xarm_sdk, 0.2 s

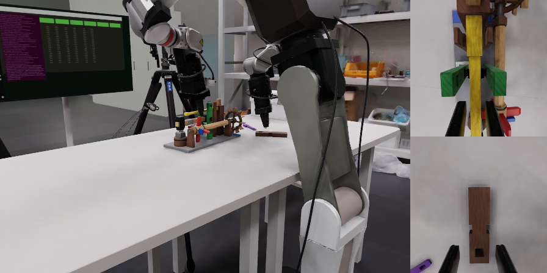R 211 -250 52, -16 -11 -98, -57 82 0, 45. L 309 36 132, 3 -26 -96, -99 -12 0, 22. Camera -592 821 316, 72 -66 -24, -68 -74 0
right.set_servo_cartesian([210.6, -249.6, 52.2, -179.9, -11.2, -145.5])
right.set_gripper_position(440)
left.set_servo_cartesian([309.3, 36.0, 131.9, -179.9, -15.3, -83.1])
left.set_gripper_position(216)

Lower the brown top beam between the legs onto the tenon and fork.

right.set_servo_cartesian([207.7, -249.3, 46.2, -180.1, -11.4, -145.5])
right.set_gripper_position(447)
left.set_servo_cartesian([308.4, 41.5, 157.8, -180.0, -15.2, -83.1])
left.set_gripper_position(214)
